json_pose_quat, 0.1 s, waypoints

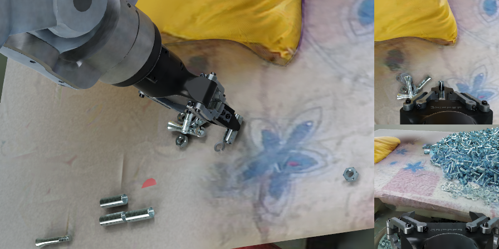R 297 -330 111, 78 23 -58, 26 -96 -3, 103. L 524 174 15, 4 -2 -100, -45 -89 0, 12. Camera 109 -233 710, 46 49 -74, 4 -84 -54
{"right": {"position": [0.297, -0.330, 0.111], "rotation": [0.074, -0.883, -0.111, -0.450], "gripper": 0.103}, "left": {"position": [0.524, 0.174, 0.015], "rotation": [0.004, 0.973, -0.231, 0.021], "gripper": 0.012}}

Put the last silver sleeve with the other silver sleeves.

{"left": {"position": [0.522, 0.174, 0.021], "rotation": [0.007, 0.974, -0.227, 0.018], "gripper": 0.008}}
